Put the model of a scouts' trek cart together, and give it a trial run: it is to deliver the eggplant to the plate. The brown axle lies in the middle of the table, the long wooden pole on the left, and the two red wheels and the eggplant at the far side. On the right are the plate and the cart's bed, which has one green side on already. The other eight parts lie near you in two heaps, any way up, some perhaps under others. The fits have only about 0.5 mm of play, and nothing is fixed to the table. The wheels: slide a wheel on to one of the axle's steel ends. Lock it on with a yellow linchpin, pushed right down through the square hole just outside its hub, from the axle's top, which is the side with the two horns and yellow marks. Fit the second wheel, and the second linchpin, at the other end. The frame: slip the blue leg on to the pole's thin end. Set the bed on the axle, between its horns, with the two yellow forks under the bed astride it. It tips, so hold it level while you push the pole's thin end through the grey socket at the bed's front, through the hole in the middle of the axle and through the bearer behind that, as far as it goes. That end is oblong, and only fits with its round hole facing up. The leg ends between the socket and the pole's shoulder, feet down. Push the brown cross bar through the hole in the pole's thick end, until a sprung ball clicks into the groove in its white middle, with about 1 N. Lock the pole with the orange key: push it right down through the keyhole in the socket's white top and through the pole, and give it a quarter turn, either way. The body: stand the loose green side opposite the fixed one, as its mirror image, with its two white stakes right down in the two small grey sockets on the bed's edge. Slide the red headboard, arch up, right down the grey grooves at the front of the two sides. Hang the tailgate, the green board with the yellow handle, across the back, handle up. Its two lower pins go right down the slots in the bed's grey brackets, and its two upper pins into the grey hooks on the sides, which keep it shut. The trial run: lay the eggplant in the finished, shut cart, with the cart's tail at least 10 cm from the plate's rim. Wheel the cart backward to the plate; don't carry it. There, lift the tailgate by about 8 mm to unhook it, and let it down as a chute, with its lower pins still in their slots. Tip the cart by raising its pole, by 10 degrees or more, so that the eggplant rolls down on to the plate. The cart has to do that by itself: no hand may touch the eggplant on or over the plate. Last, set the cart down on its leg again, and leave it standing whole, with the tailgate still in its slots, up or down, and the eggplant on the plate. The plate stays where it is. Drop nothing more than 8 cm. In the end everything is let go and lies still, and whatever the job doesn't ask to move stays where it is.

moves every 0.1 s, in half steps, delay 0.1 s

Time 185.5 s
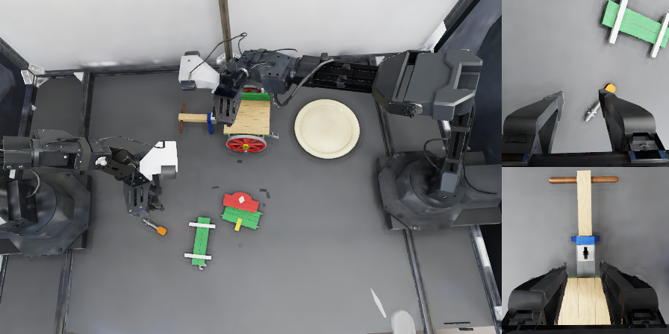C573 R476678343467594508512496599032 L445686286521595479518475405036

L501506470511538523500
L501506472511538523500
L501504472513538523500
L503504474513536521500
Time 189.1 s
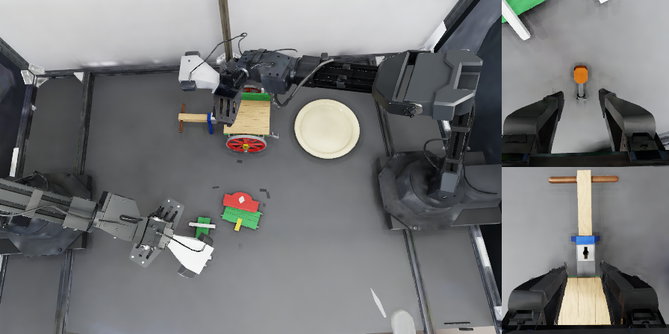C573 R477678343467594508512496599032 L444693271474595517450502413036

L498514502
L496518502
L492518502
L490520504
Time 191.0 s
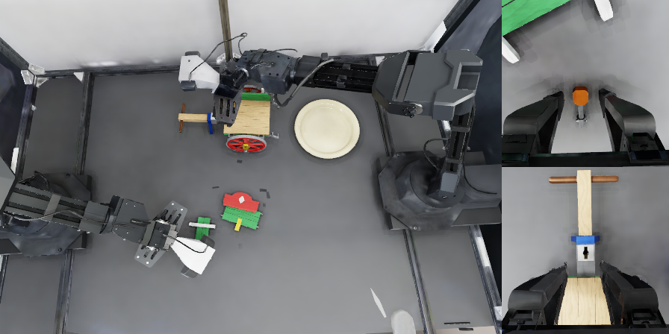C573 R477678343467594508512496599032 L444701271475595517450502414036

L500500500500500500463
L500498500500500500477
L500498500500500500485
L500498500500500500485
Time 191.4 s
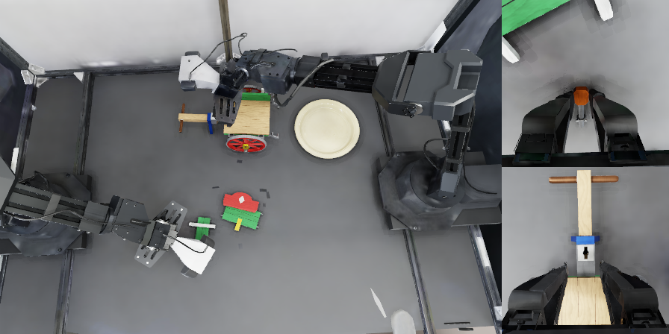C573 R477678343467594508512496599032 L444701271475595517450502414015

L500500500500500500485
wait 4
R518482499494494510500 L508466502496498494490
R536464496487486517500 L516432503495494488490
R548448504485486527500 L517434513487484479490
R552448506485490533500 L509456526483474477490
R552458504488494536500 L506478536481470475490
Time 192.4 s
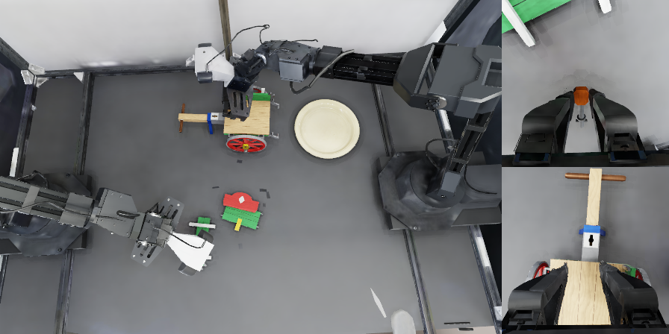C573 R483671343457590499502503600032 L446692271481598511455501411015

R552464500490496538500 L506486536481468473490
R554474498494500538500 L510488534483468469490
R558478501496504538500 L512488535483470469490
R562492505502508536500 L514488535485470467490
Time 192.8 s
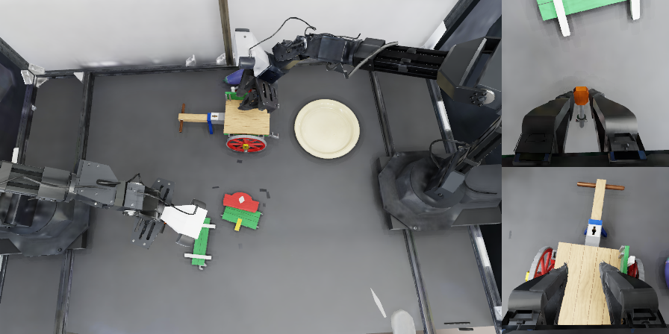C573 R494663343435575494496504600032 L448689277500600497474497403015

R566504511506514536500 L512488537487468469490
R544510508503514522500 L514486537489468468490
R520512503496510508500 L512488539491468468490
R504512496494504500500 L514488541493468468490
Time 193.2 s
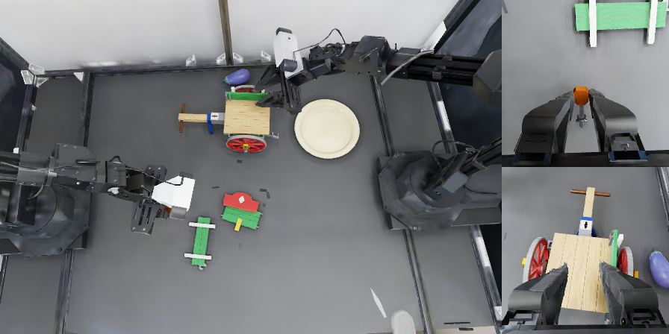C573 R503661344423564501500498600032 L451687282518598492490494401015

R500512494 L516488543496468466490
R500512494 L516486545498468466490
R502512494 L514486547499468468490
R500512496 L516484549501468468490
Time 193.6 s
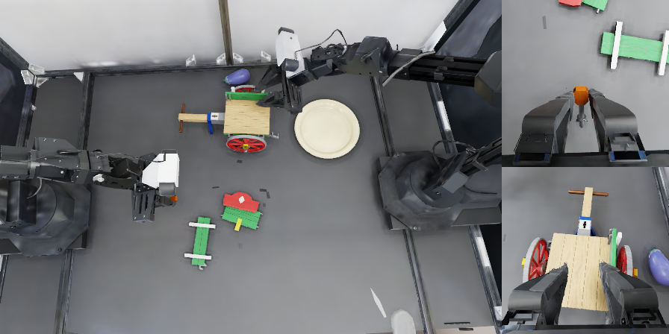C573 R503661345423564502502499600032 L454684288540592494507491401015

R500512496 L516486551503466468490
R500508498 L516486553505466468490
R500504498 L518484555507466468490
L517488559511464472490
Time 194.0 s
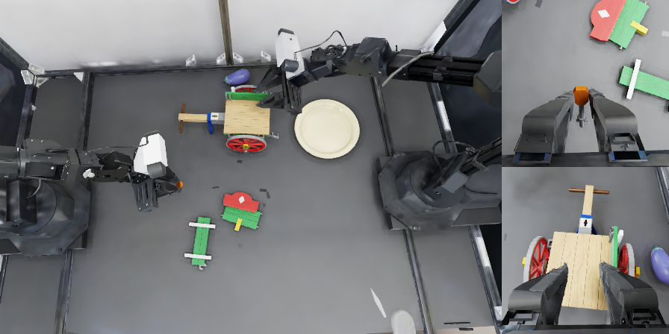C573 R503662344424564501502500600032 L458680297559580507526489404015

L515492561511464476490
L521486563515462477490
L525482563517462477490
L523482563519462479490
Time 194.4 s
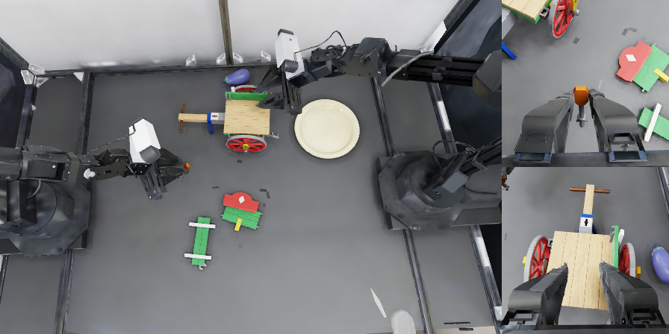C573 R503662344424565501502500600032 L462677305568569525543490410015

L525480561521462481490
L525478561523462485490
L523478559525462487490
L521480559525460489490
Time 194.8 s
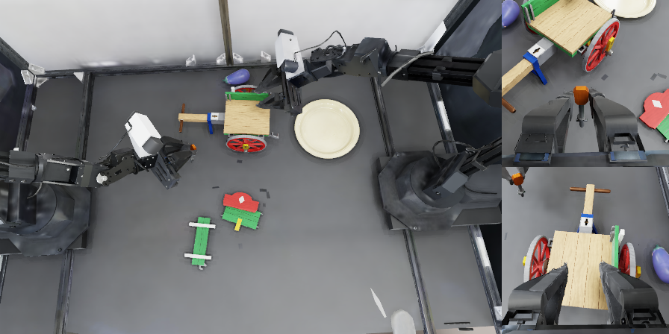C573 R503662344424565501502500600032 L466673315567557548562493422015

L522480557525460489490
L520482555524460493490
L518482553524460495490
L516482551522458495490
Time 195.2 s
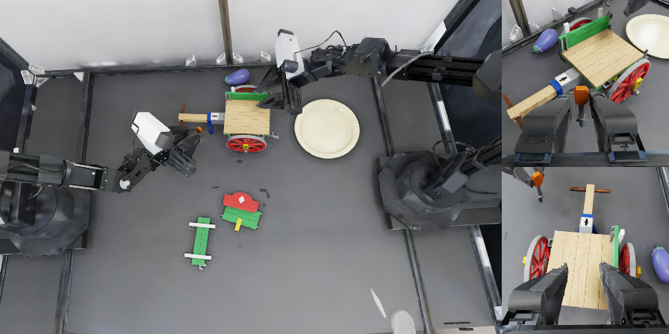C573 R503662344424565501501500600032 L470670324556545570579498439015

L516482549522458495490
L518480547520458495490
L520478545518458495490
L520478543516456495490
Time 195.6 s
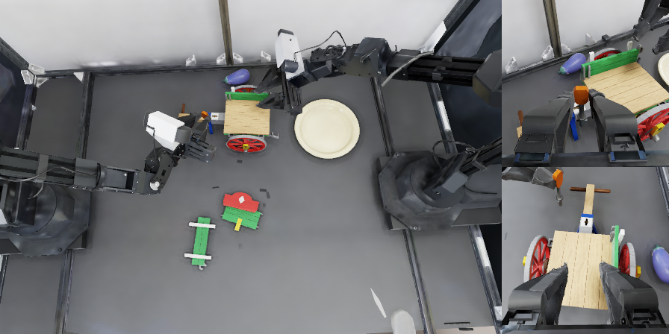C573 R503662344424565501501500600032 L474666333534533588593499464015

L518476541516456493490
L514484539514456493490
L510490538512456493490
L501508526508470498490
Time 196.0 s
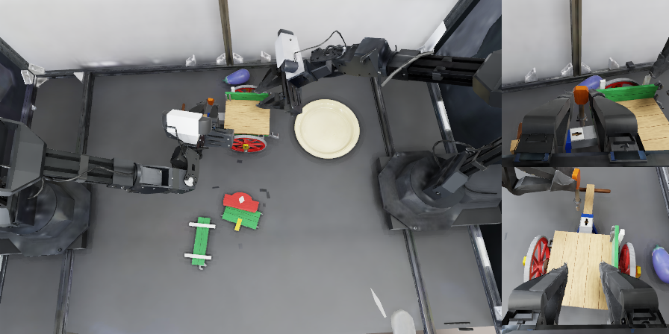C573 R503662344424565501501500600032 L478663338515526595599496486015

L493518518506484502490
L489520514504494504490
L492516510
L490516510502496504490
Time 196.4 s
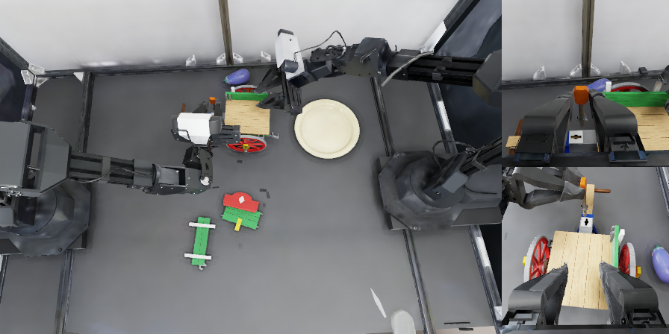C573 R503662344424565501501500600032 L479666340506524597600496495015

L488516509502496506490
L488518509502496506490
L490516508
L488512509
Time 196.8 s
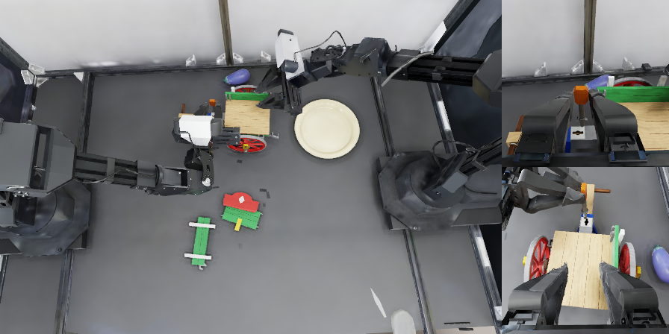C573 R503662344424565501502500600032 L478669340505524597600497496015

L490506510
L490502510
L490502508
L490502510
L490502510
